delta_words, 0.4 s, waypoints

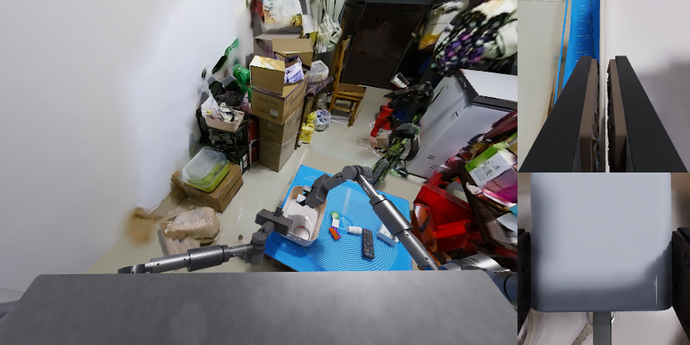R 224 755 487, -35 91 20, 49 0 87, 47. L 109 805 437, 38 64 67, 89 -7 -44, 2. Base. Camera 912, 0 75 66, 100 1 0

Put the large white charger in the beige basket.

R left 27 down 2 away 27 ccw 3 close 43 L right 0 close 2 B500500501
